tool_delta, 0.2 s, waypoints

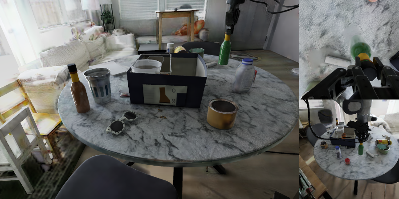R 377 133 857, 0 100 -1, -63 0 -78, 27. Camera 340, -2 50 87, 100 4 0

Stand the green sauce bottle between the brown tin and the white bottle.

R497500501501499501473
